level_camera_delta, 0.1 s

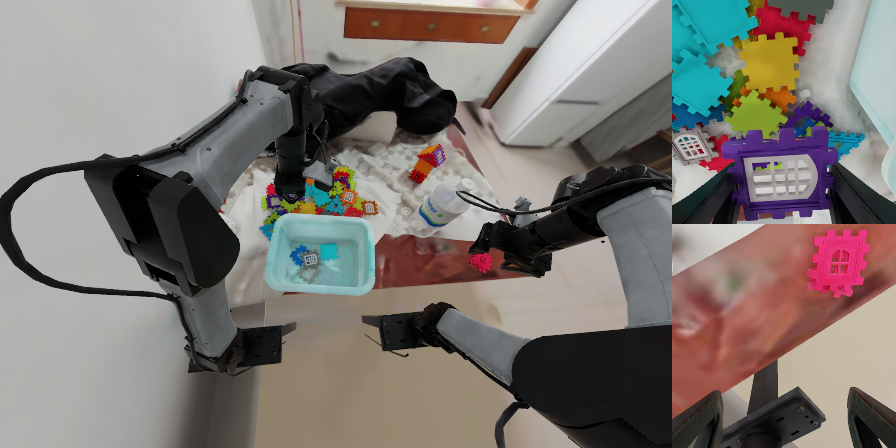R 374 424 116, 1 100 -3, 86 -2 -51, 72. L -99 424 287, -13 99 -5, 1 -5 -100, 52. Camera 552, 3 91 42, 100 -4 0

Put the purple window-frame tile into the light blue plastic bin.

R444437507511462491495 L536447442508498485496
